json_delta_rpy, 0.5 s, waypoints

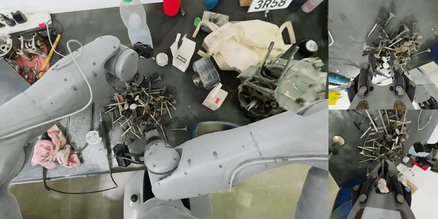R 330 28 151, 48 22 -85, 85 11 51, 5. L 512 50 118, 5 -11 -99, -58 -81 6, 35. Camera 289 -30 755, 17 -1 -99, -10 -99 -1

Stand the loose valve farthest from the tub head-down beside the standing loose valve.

{"right": {"position": {"x": -103.1, "y": -43.4, "z": -35.8}, "rotation": {"roll": 7.3, "pitch": 26.4, "yaw": -1.5}, "grip": 0.00}, "left": {"position": {"x": 31.4, "y": -18.2, "z": -32.2}, "rotation": {"roll": -0.8, "pitch": -12.2, "yaw": -24.4}, "grip": 0.28}}
